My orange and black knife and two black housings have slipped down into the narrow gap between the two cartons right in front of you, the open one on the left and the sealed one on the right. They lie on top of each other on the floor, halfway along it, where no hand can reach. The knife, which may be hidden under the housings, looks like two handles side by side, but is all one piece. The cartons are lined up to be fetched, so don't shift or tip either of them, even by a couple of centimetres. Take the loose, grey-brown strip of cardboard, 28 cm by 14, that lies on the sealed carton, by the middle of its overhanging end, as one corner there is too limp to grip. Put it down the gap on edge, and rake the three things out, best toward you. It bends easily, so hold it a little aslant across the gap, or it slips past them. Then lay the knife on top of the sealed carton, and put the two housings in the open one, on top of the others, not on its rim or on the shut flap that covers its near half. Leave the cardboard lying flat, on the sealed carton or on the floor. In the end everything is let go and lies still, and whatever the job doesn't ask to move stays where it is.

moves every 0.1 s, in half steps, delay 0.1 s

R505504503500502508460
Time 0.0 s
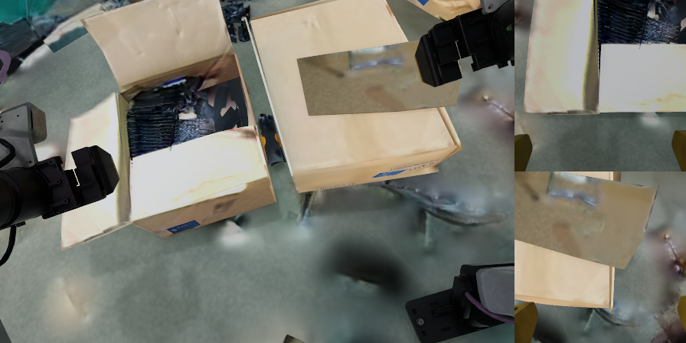C564 R551607335491589545596495529095 L416604301493588547597495524094

R510510508502506517460
R517518514502510529469
R517522516504510540490
R512516519508508547495
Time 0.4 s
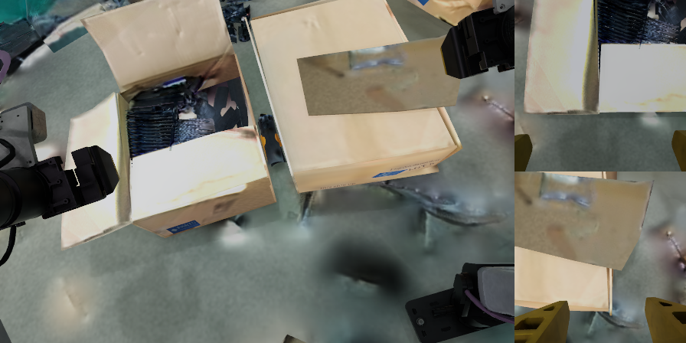C564 R554610336488589544597502523049 L416604301493588547597495524094

R507514522511508552500
R505510524515506552500
R505506526515506554500
R505506526517506555500
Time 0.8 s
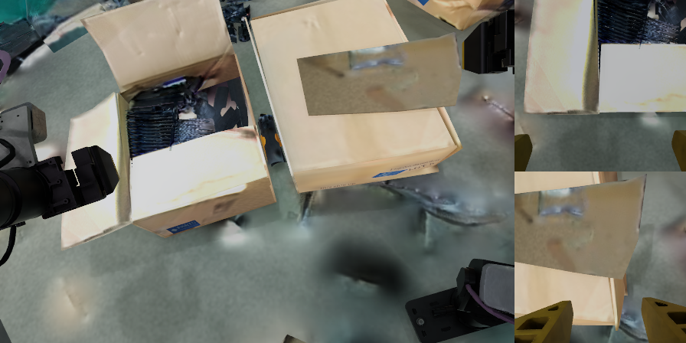C564 R560616339473584547596524513046 L416604301493588547597495524094

R504506528514508556500
R506512528512508558500
R508512530512508558500
R510512529512510558500
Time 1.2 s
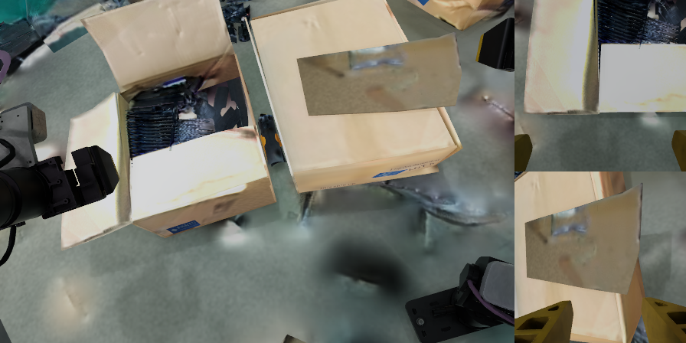C564 R564620342458573554589546507046 L416604301493588547597495524094

R510510529512510558500
R506512528514510558500
R504516528514512558500
R500522527514512558500
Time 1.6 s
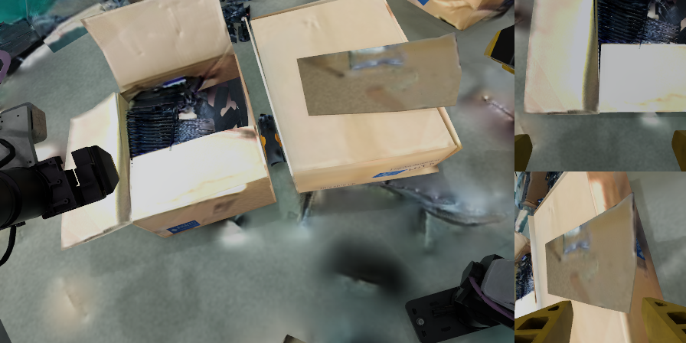C564 R567625346446559560575566502046 L416604301493588547597495524094

R502524529514512558500
R503526531514512556500
R503528531514512556500
R505524532515514554500
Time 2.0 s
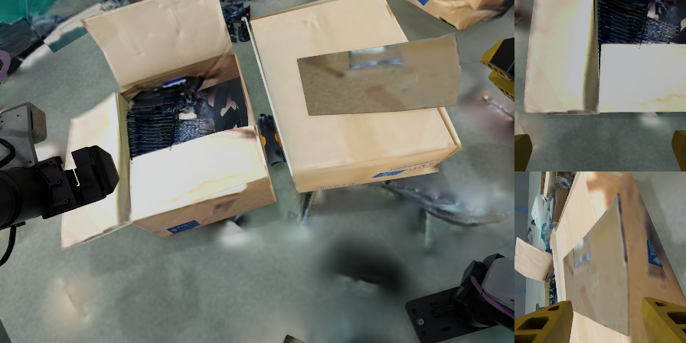C564 R567635349438541567552585496046 L416604301493588547597495524094

R508518530517512551500
R508500526516508538500
R511490525518506531500
R510484521519504525500
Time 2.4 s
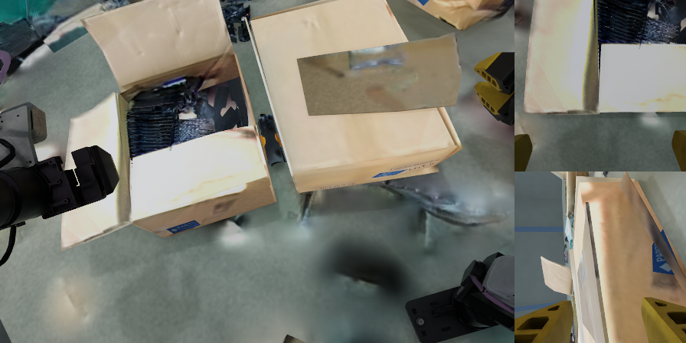C564 R568642352436527572533594493046 L416604301493588547597495524094

R507492516515504524500
R506496511512502521500
R506486510512502513500
R503486507512500511500
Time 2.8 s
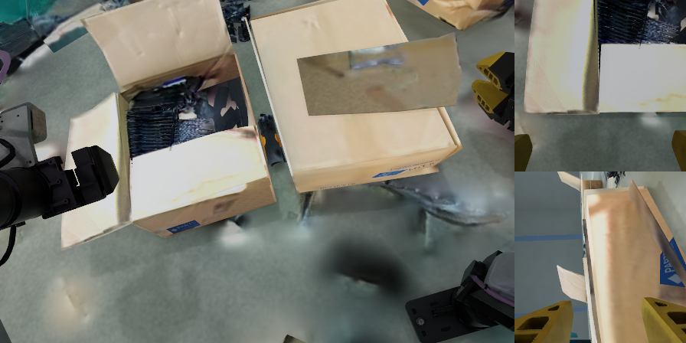C564 R569644354437517576521598495046 L416604301493588547597495524094

R501492504512500513500
R500502502507500514500
R500504502507500514500
R498492500509500506500
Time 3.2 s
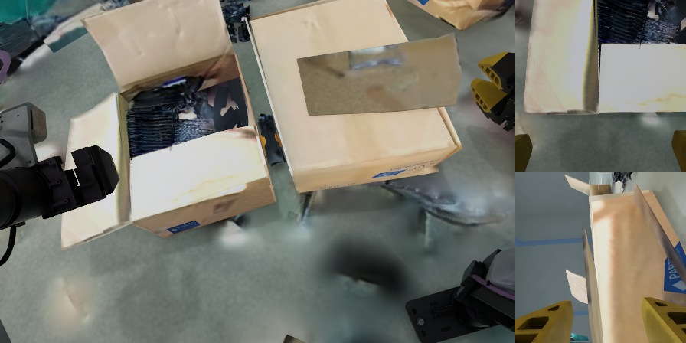C564 R570646355438511577513599496046 L416604301493588547597495524094

R498486500508498502500
R497486497506498499500
R497490497
R497492497
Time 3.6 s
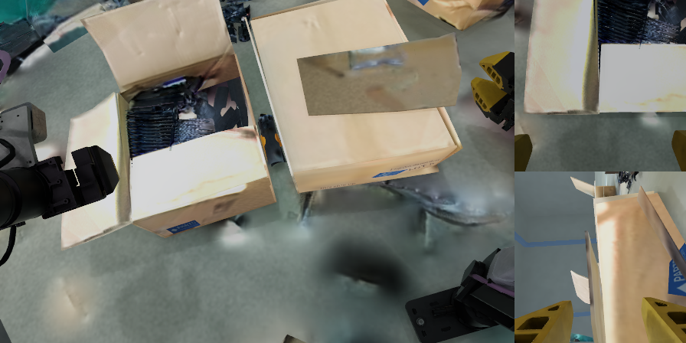C564 R570645356438508578511599498046 L416604301493588547597495524094

R497494497
R497496497
R497498497
R497500497
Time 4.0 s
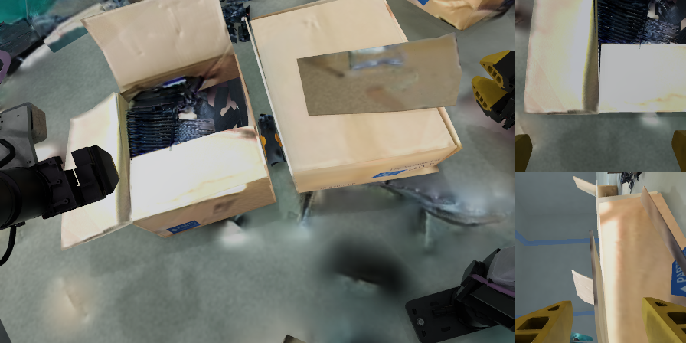C564 R570644356438507578511599500046 L416604301493588547597495524094

hold
hold
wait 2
R480498506502492500500
R461496510502484500500
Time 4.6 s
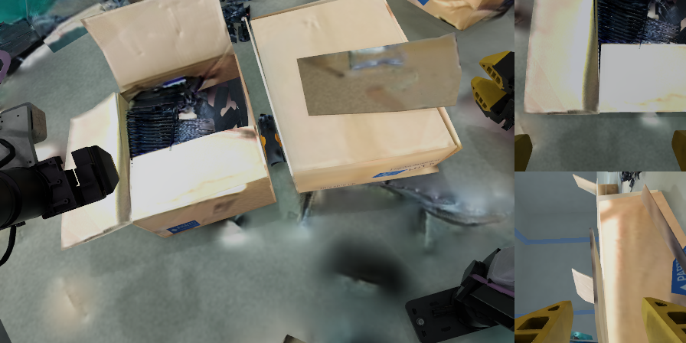C564 R569644356437507577511599500046 L416604301493588547597495524094

R446496515503478503500
R443498518503478503500
R453496520503482503500
R467490519504486501500
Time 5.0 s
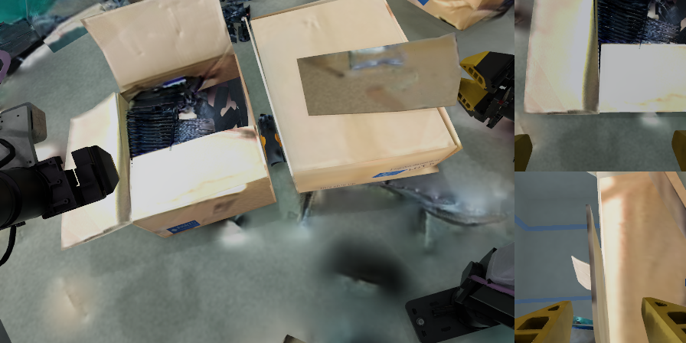C564 R561645356429506571510600502046 L416604301493588547597495524094

R476488517506488499500
R480492516504490499500
R480498514502492500500
R480498514502492500500
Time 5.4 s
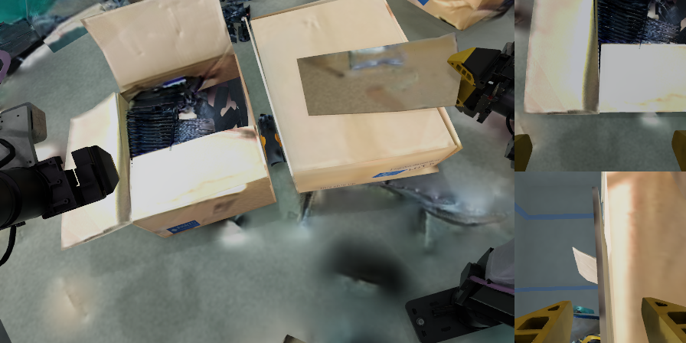C564 R556643358425504566509599504046 L416604301493588547597495524094

R482498515502492500500
R484498515502492500500
R486496515502494500500
R491498512
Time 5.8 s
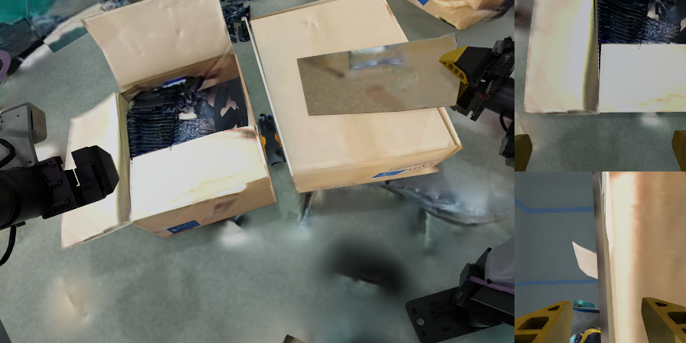C564 R553643358423504563509599505046 L416604301493588547597495524094

R495498511
R500500510
R500500510
R500500510
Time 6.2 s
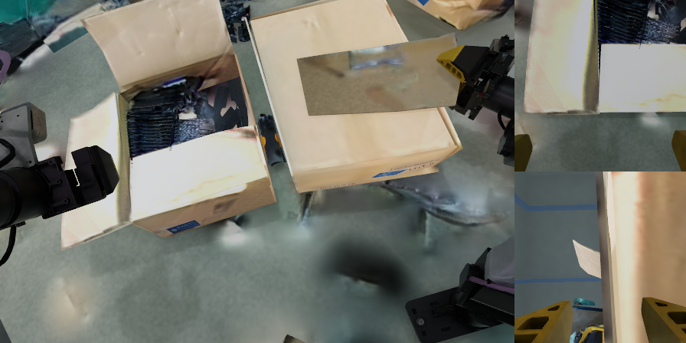C564 R552643359422503562509599505046 L416604301493588547597495524094

R500502510
R500502510
R499500506
hold
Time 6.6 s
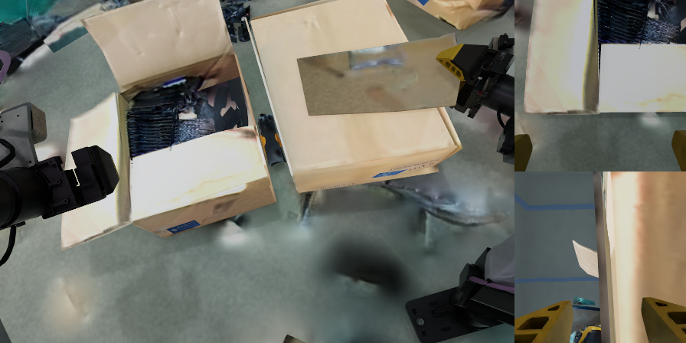C564 R552643360422503562509599506046 L416604301493588547597495524094

hold
hold
hold
R502500500500500500460
R502500500500500500460
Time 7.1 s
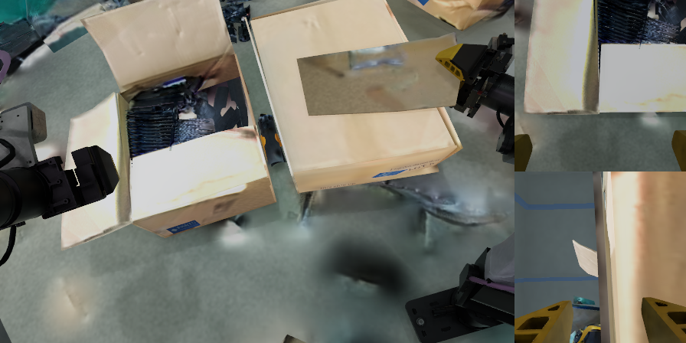C564 R552643360421503562509599506036 L416604301493588547597495524094

R500500500500500500475
R500500500500500500493
R500500500500500500494
R500500500500500500494
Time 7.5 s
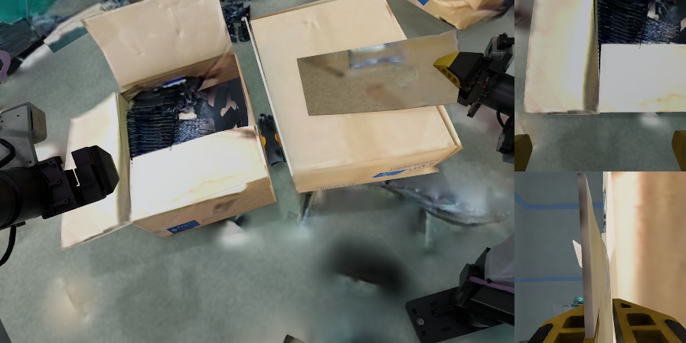C564 R552643360421503562509599506007 L416604301493588547597495524094

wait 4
R500472500
R500446500
R497406497504502493494
R493378494507502487494
R484374490510504475494
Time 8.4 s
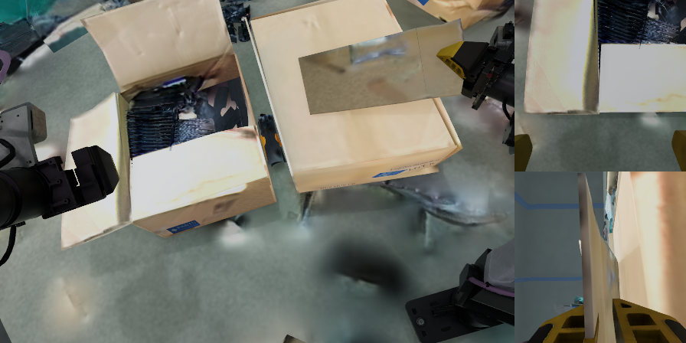C564 R552634360421503562510599508007 L416604301493588547597495524094

R478390489505506468494
R470416487502510464494
R467434484499512459494
R459450481500514455494
